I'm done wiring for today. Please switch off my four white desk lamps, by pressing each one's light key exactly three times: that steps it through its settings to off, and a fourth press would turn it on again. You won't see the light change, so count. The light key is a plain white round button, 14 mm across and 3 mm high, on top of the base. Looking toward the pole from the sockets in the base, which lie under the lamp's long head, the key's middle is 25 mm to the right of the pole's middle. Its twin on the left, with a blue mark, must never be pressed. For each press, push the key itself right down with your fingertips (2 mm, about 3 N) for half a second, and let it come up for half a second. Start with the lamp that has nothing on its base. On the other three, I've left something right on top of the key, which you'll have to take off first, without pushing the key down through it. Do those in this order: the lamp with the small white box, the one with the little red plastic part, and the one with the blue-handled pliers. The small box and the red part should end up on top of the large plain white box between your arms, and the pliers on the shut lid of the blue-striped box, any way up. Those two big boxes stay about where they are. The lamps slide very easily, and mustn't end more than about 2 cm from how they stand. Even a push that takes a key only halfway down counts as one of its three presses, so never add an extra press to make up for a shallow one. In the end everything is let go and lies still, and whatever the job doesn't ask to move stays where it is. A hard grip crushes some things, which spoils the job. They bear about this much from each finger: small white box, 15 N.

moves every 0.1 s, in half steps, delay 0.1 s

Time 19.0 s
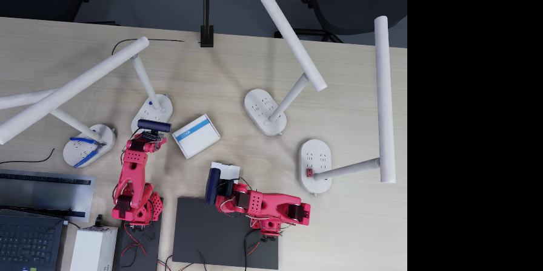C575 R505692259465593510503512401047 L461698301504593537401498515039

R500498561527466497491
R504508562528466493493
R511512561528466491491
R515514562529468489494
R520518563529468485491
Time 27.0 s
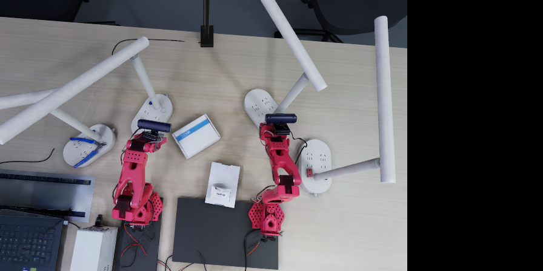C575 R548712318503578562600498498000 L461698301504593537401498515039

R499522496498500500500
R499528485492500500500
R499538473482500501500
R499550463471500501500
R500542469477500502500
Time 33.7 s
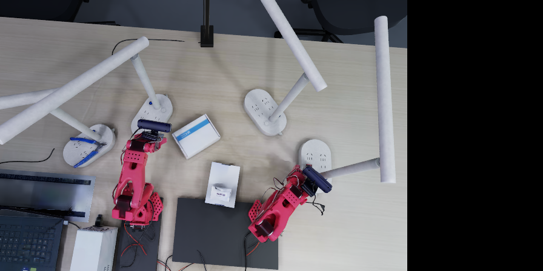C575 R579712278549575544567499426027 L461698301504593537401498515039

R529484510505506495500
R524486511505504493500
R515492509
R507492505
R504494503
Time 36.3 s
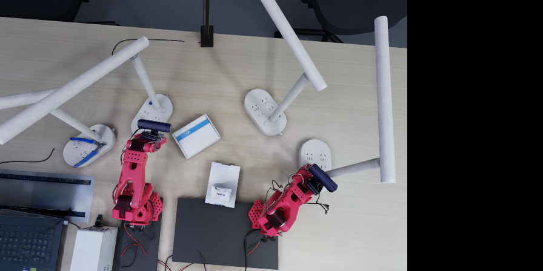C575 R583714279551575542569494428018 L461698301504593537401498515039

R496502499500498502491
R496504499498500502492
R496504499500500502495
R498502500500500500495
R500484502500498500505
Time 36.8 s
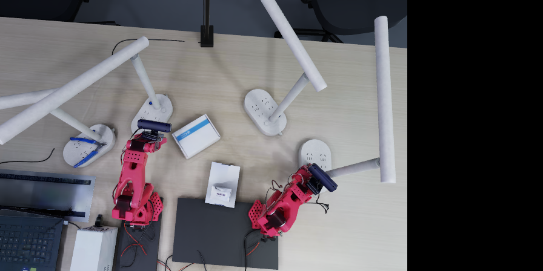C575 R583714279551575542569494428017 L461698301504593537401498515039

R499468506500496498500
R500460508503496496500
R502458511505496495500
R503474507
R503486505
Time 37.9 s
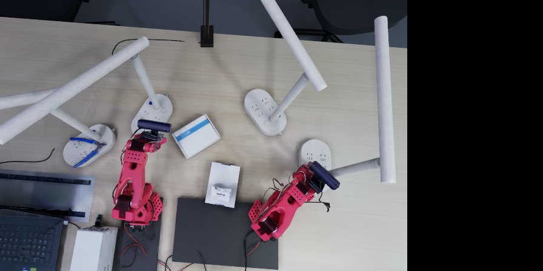C575 R581708279549576543572493431017 L461698301504593537401498515039

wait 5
R487496504500492500500
R474494507500486500500
R443488522503464496500
R416486533505444495500
R403494528503434496500
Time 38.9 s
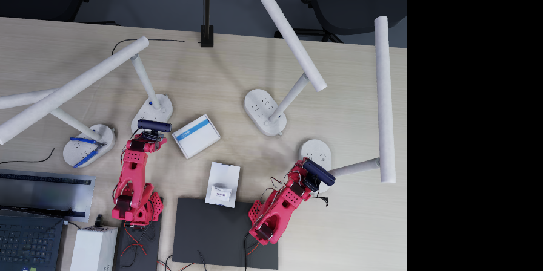C575 R571703284540571558586493450017 L461698301504593537401498515039

R396502521498428500500
R396502511494426499500
R398498503494426497500
R402500491493426497500
R404506480487426495500
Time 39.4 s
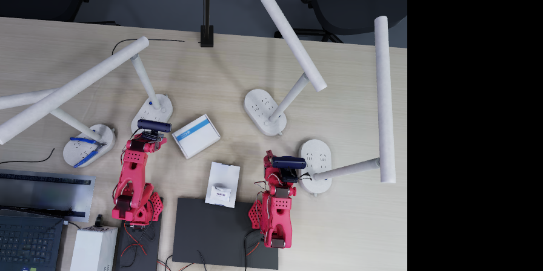C575 R546704287502574567599491507017 L461698301504593537401498515039

R409506466487426493500
R413508457489426494500
R428514451491432492500
R440522450492436490500
R464526465493460493500
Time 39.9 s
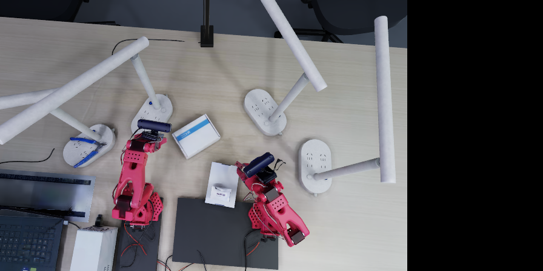C575 R522705276463579549571490570017 L461698301504593537401498515039

R483528481497480495500
R493526493498492498500
R498524498
R500514500500500500514
R502510498498500500511
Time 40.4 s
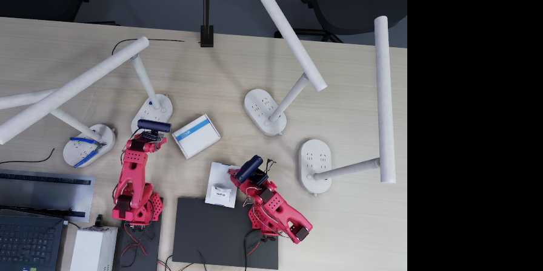C575 R520710273462582543564490576019 L461698301504593537401498515039

R502504500500500500508
R500504498
R500506498
R502506498
hold
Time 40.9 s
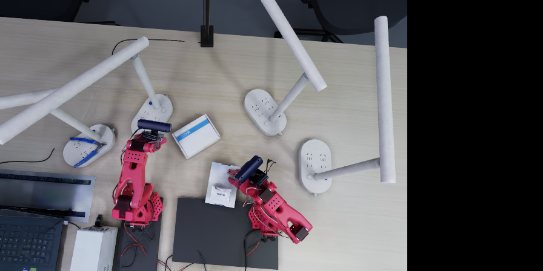C575 R520711273461581544564490576026 L461698301504593537401498515039

hold
hold
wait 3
R501494504500504500500
R507488507500508500500
R507472507500508500500
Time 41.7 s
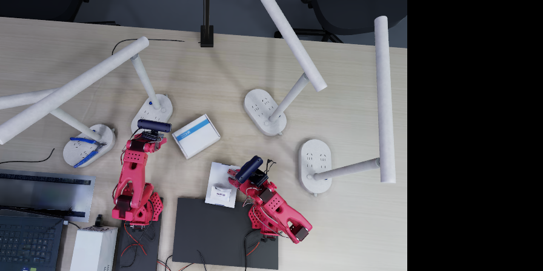C575 R520711273461581544565490576026 L461698301504593537401498515039

R505458507500506502500
R519460520499524504500
R536468533499544506500
R563486543499566506495
R583502546497580506495
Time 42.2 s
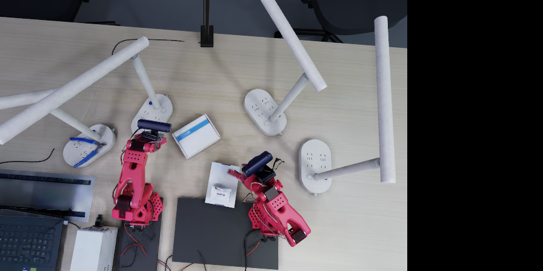C575 R528703280474581553583490555026 L461698301504593537401498515039

R597508535499586506490
R601506526501586506492
R604510508501586506490
R607510496503586507493
R604512477503586505493
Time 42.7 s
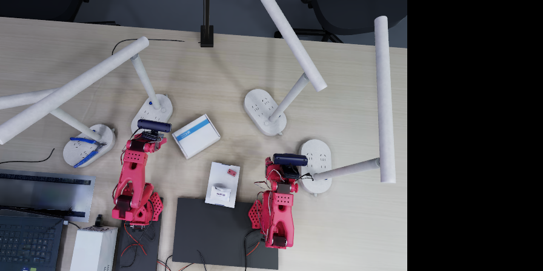C575 R556705286516580558598494481012 L461698301504593537401498515039

R603512465503586505500
R596520457503582505500
R589524452503576505500
R559526467503552505495
R535524486504528503495
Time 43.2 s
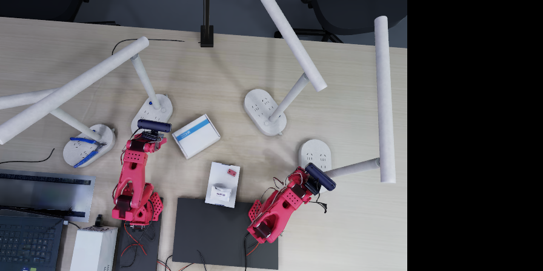C575 R579709276547579540567498426001 L461698301504593537401498515039

R517516495502512502500
R505506497500506502500
hold
R502500498502504502505
R502506498
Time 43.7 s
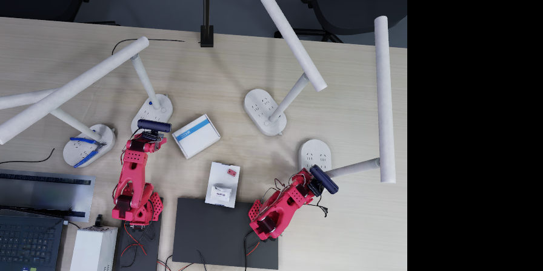C575 R581711276548579538564498423000 L461698301504593537401498515039

R504512499
R497522493497502506500
R488528488494502509500
R477540481489502516500
R466552473483502525500
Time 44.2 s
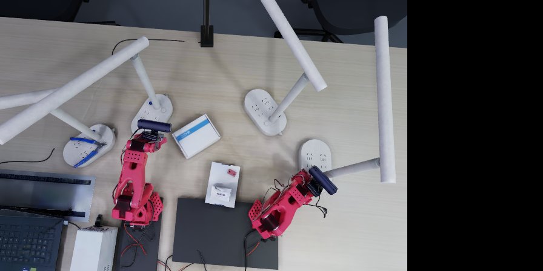C575 R582714276549578538563499422000 L461698301504593537401498515039

R470544476483502523500
R472534478486502520500
R470532476484502521500
R470532476484502521500
R470534476484502521500
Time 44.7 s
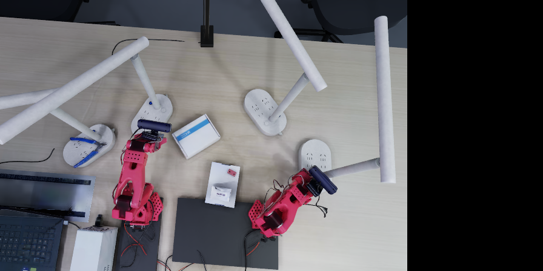C575 R583714277550577539563499422000 L461698301504593537401498515039

R470534476484502521500
R470532476484502521500
R470532476484502521500
R489490492495502507500
R509448506505500495500
R509460506505502495500
R509480506505502495500
R502494502
R502496502
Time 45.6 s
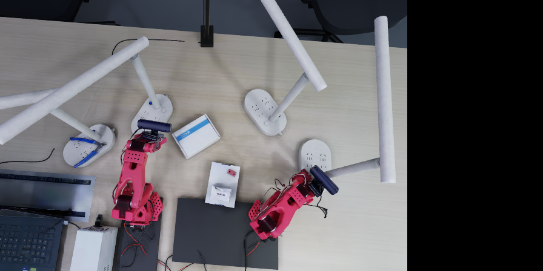C575 R581712275547581536563499422000 L461698301504593537401498515039

R502496502
R502496502
R502496500
hold
R500510500
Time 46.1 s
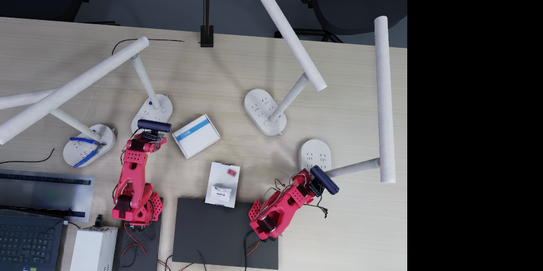C575 R581712275547580536563499422000 L461698301504593537401498515039

R500520502
R493528495497500506500
R484534487492500511500
R475542481487500516500
R465556473481500525500
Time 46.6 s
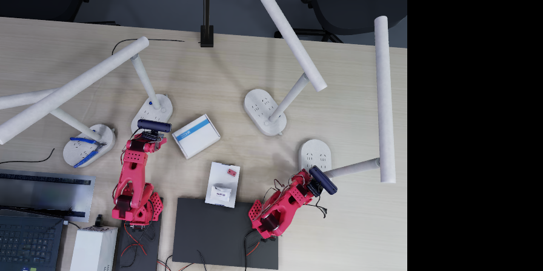C575 R582714276549578538562499422000 L461698301504593537401498515039

R468546474483500523500
R470536476484500519500
R468534476484500521500
R468534476484500521500
R470534476484500521500
R468534476484500521500
R472530478486500518500
R474530479486500518500
R493486495495500503500
R513444509506500491500
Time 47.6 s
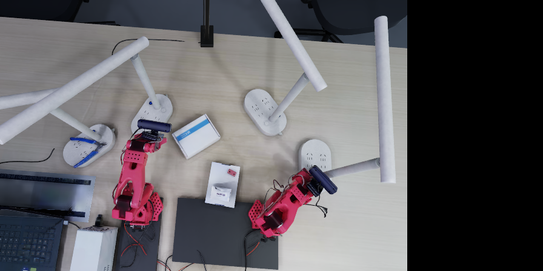C575 R582714276548579537562499422000 L461698301504593537401498515039

R511456508506500491500
R514472511508500489500
R511484508506500491500
R509486508505500493500
R509486508505500493500
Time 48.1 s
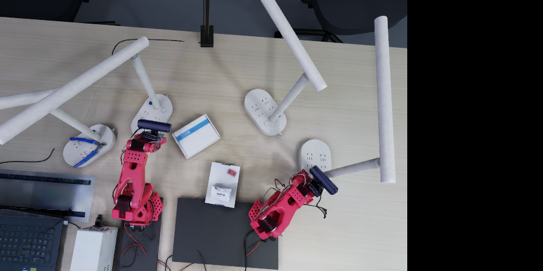C575 R580713274545582535562499422000 L461698301504593537401498515039

R509486508506500491500
R507490505503500494500
R506492503
R502506502
R500518502
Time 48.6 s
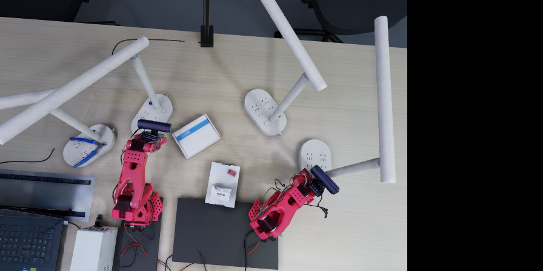C575 R582711276548579537562499422000 L461698301504593537401498515039

R493528495497500504500
R484534487492500509500
R474544479486500518500
R465554473481500525500
R468546476483500523500
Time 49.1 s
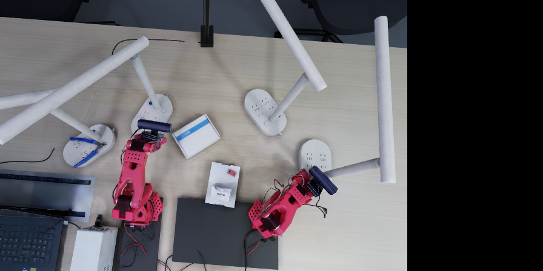C575 R583714276549578539562499422000 L461698301504593537401498515039

R472536476484500519500
R470534476484500521500
R468534476484500521500
R470534476484500521500
R468534476484500521500
R468534476484500521500
R468534476484500521500
R490488490495500507500
R513440509506500491500
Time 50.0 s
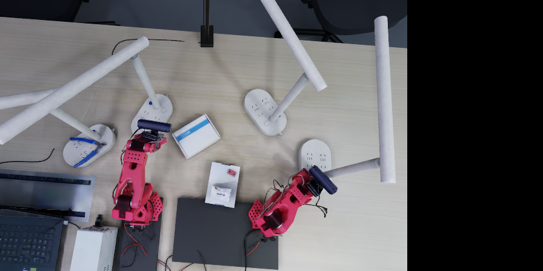C575 R582714276549578538562499422000 L461698301504593537401498515039

R512452511506500491500
R514470511509500487500
R511484508506500491500
R511484508506500491500
R509486508506500491500
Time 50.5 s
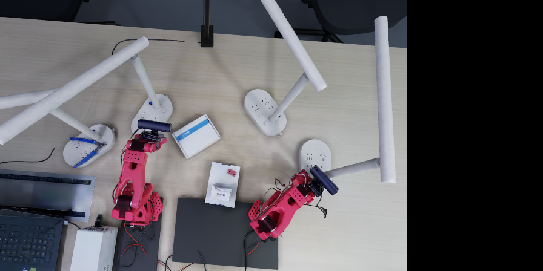C575 R580713274545583535562499422000 L461698301504593537401498515039

R511484508506500491500
R507488505503500494500
R504492503
hold
hold
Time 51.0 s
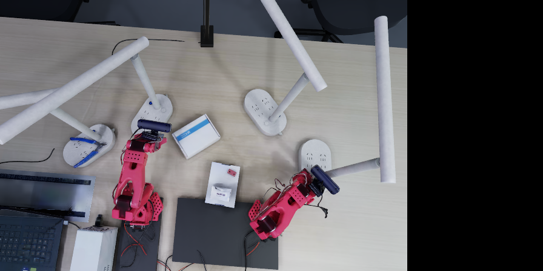C575 R581711275547581536562499422000 L461698301504593537401498515039

hold
hold
R490486500502496498514 L491486502502492498500
R482470501503492496506 L483472505503484496500
R459466512500476498512 L452472505503456494500
R438466525500458502508 L428478504504432491500
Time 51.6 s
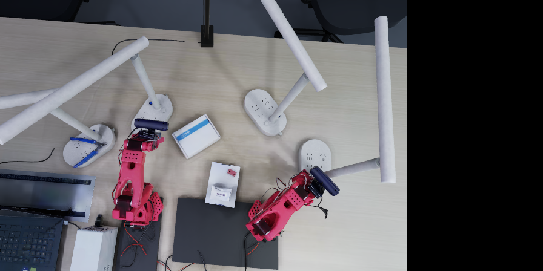C575 R577706276545580540567499426007 L456695301500593536400500500039

R439472531490454510523 L406494492505412487500
R447474533481456517518 L395504484507400487500
R470482527468470520521 L394514469505398485496
R493484525464482519513 L400516458507398485500
R499490514478490510508 L408520448507396485495
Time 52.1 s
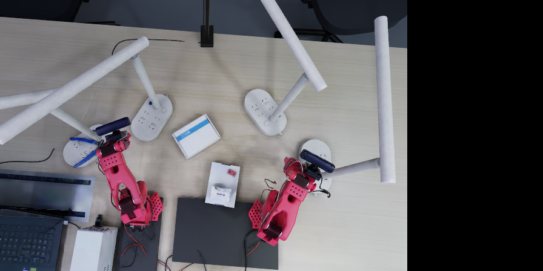C575 R567700283521592534586499450038 L430696294481593530439512422037

R499494506495496503500 L413522443505398483500
L420522442504398480500
L423518444504398478500
L435518465499412473495
L446520484494422466495
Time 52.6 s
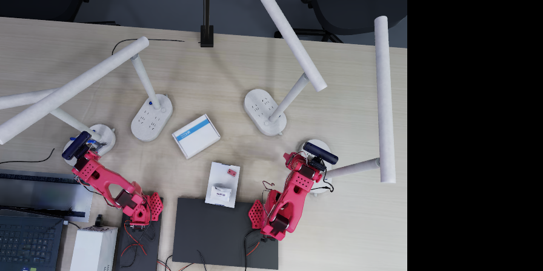C575 R567700284519593532587499450040 L410702280479597512527518405033

L459526514490440466495
L467530536488456469500
L482528539491478482500
L495522538495496493500
L500512522
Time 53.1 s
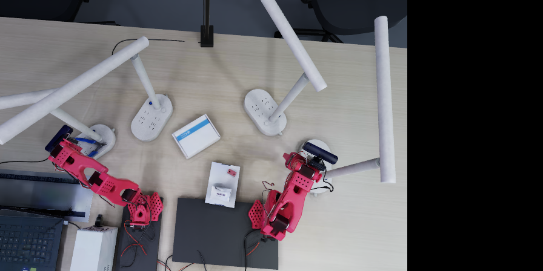C575 R567700284519593531587499451040 L402709285499600500562500422028

L502504511
L503500505
L504500503
L506500503
L503500505
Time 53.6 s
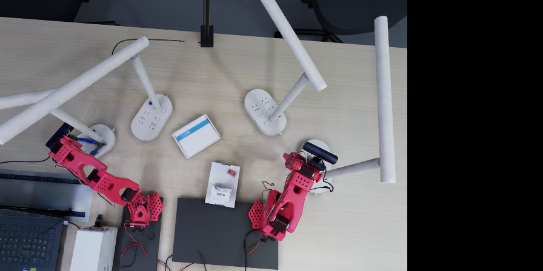C575 R567700284519593531587499451040 L402710286500600499562500421028

hold
hold
hold
L501512496
L502522492500498500500
L501526494
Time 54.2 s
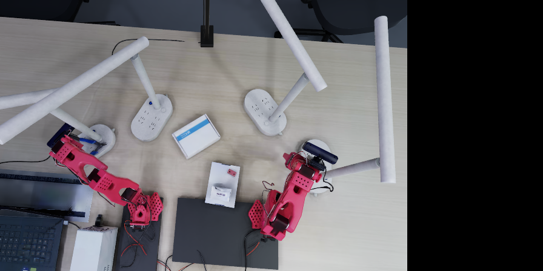C575 R567700284519593531587499451040 L404712286502600498561498421028

L498524498
L495514505
L492506509500502500500
L495506505498502498490
L498504502500500500490
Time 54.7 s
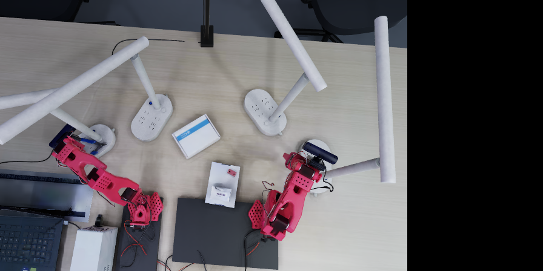C575 R567700284519593531587499451040 L401714287498600500562501421025

L500504500500502500476
L502506500498502498481
L502504500498500498487
L502504498498500498487
L502504498498502498487
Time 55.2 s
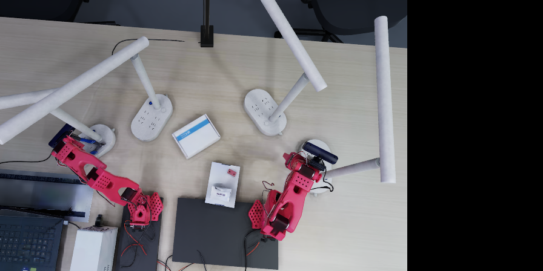C575 R567700284519593531587499451040 L401714287498600500562501421014

hold
L497486495502496502490
L492470490502494502490
L492462490
L492460490502494502490
L489470496505494507490
L488482498505496507490
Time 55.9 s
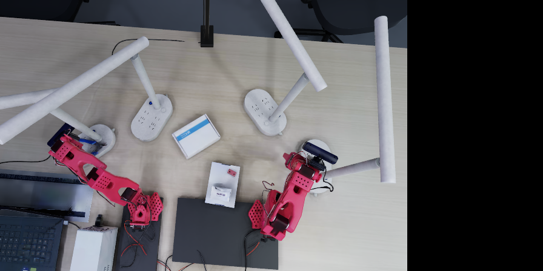C575 R567700284519593531587499451040 L403710286502600497562497421014

L491488496503498505490
L491488496503496505490
L490488498503496507490
L490488498503496507490
L494492497
L494494497
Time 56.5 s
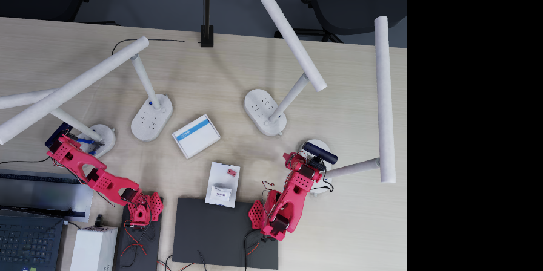C575 R567700284519593531587499451040 L402709286501600499563499422014

L498498500
hold
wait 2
L501494486502496502490
L505490473503492505490
L524486462506492511490
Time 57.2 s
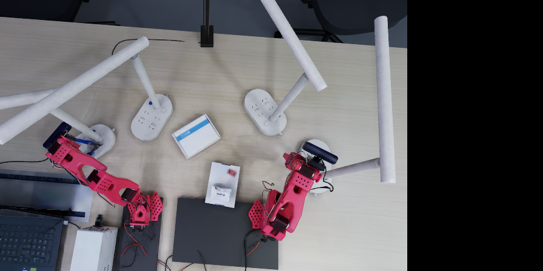C575 R567700284519593531587499451040 L402706283499600500566501425014

L542488459508496514490
L568494474509508516490
L590502489511520516490
L597504517508538510490
L597508537504552503490
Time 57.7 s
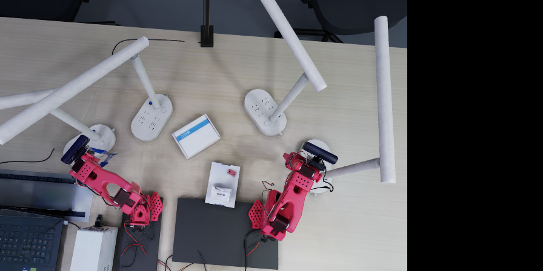C575 R567700284519593531587499451040 L420704278486599510555516418014

L591504558499560496490
L588504572495566493490
L593502577491566492490
L601500577489564494490
L613500567489562496490
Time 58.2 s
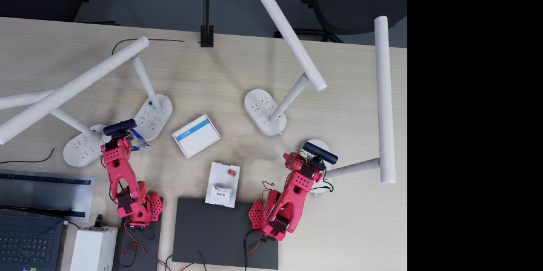C575 R567700284519593531587499451040 L440704294495599513509514401014

L622502554488560498490
L630504535488558500490
L634504524487556502490
L621508507491548502490
L609512496493540503490
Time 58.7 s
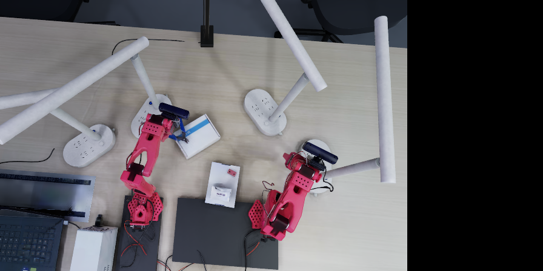C575 R567700284519593531587499451040 L471705305500600502458502409014

L573516492495526503490
L545516497502516498490
L517522495500506500490
L509524494498502502490
L503516494498500502514
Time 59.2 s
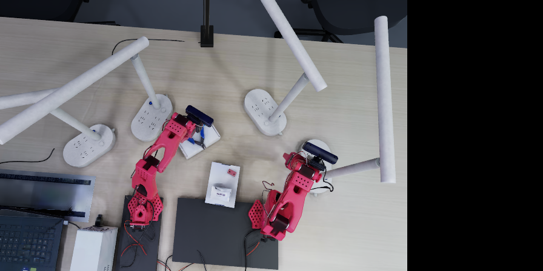C575 R567700284519593531587499451040 L484709304499600499444498417014

L505506497500502500512
L505504497500502500510
L505504497
L505506497
L503506496
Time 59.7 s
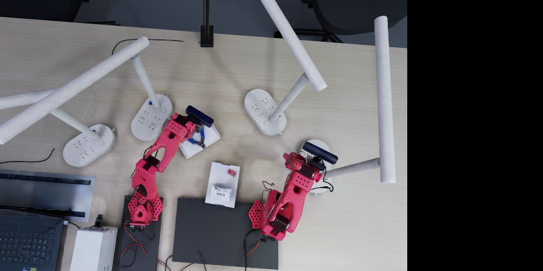C575 R567700284519593531587499451040 L484710304499600499444498417025

L505502497
hold
hold
hold
hold
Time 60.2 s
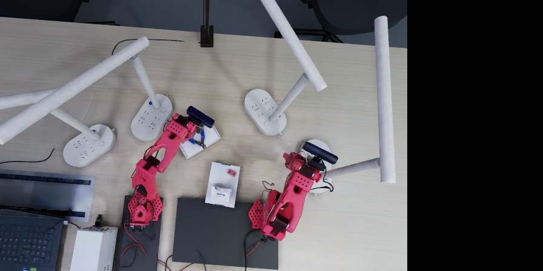C575 R567700284519593531587499451040 L484710304499600499444498417025

L496494497
L493488493
L493472497500500500500
L495454503502500498500
L477458516507502495500
L456466526511504494500
L422482534517504495495
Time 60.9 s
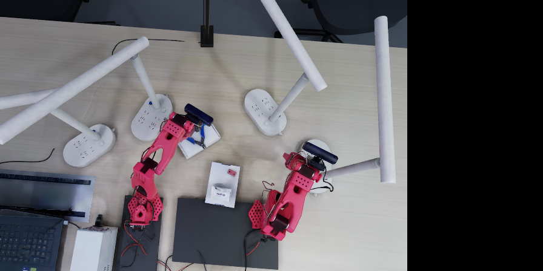C575 R567700284519593531587499451040 L481702306502600504441504419025

L404496534523508496495
L393506526526508501492
L393508518527508507495
L393510506524506513493
L393510498523506519495
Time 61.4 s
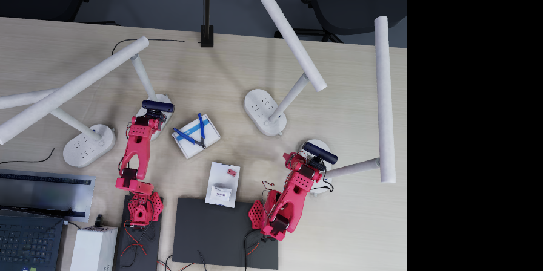C575 R567700284519593531587499451040 L455703312500596526433520428015

L392510487522506523494
L394510482521504528500
L398512470516502532500
L400512460512502535500
L405520455507500538500
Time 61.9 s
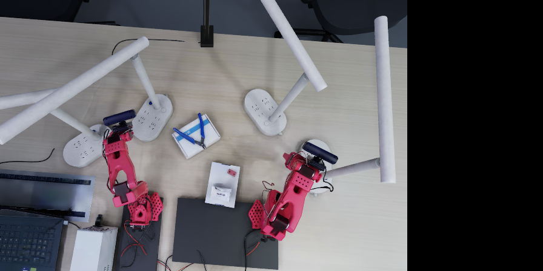C575 R567700284519593531587499451040 L432705308482588543425515436009

L409526456503498539500
L435528469497498526492
L458528486497498514492
L479518494497498506500
L491506494
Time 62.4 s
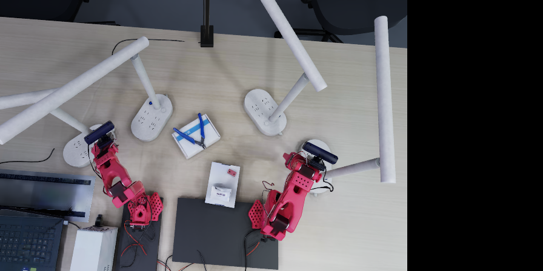C575 R567700284519593531587499451040 L415710302462580546422499437000

L494500497
L495500495
L495500495
L495500495
L496500497
hold
